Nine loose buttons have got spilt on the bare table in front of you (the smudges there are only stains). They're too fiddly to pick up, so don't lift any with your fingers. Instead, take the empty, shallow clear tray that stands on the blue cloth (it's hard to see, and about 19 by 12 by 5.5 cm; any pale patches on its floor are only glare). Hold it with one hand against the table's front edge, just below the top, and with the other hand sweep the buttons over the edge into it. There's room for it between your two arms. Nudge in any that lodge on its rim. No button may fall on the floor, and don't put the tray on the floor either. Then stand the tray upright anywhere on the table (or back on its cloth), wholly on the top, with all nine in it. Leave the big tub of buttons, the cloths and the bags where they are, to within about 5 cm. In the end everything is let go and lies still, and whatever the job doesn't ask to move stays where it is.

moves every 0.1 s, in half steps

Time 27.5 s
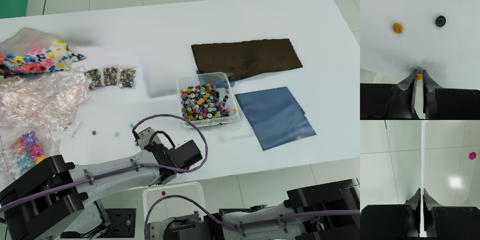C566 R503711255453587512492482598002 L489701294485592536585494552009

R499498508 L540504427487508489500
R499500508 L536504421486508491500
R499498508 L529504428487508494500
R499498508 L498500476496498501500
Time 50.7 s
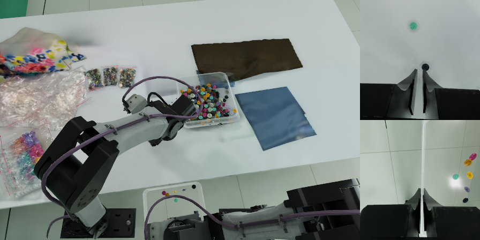C566 R503712255452587512491482598002 L476697325456581538566500575009

R500498506 L451506549498482487500
R499498508 L466514537490480473500
R500498506 L488522521482484460500
R500498506 L530522498480494453500
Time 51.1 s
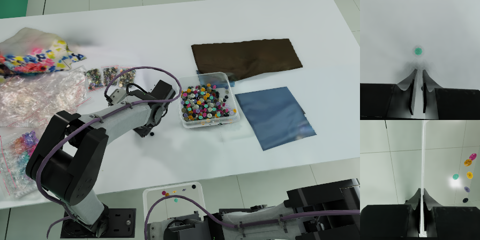C566 R503712255452587512491482598002 L468699331459586530556498583009

R500498506 L558520486479502450500
R499498508 L579512473486508461500
R499498508 L588508465490512473500
R500498506 L596504455495520483500
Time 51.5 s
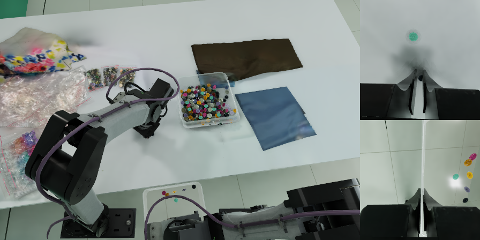C566 R503712255452587512491482598002 L474701328472593525557496582009

R500498506 L599502446496526488500
R500498506 L575502454496520492500
R499498508 L566502449496520494500
R499498508 L563502441494522498500
